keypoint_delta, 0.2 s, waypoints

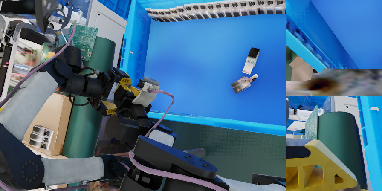R -409 654 127, -51 32 80, 38 92 -12, 24. L -427 660 110, 37 93 -9, 55 -14 82, 81. Camera 882, -47 87 14, 88 47 0

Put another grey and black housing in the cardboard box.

R500500500491479503508519498 L500500500492502488508498512
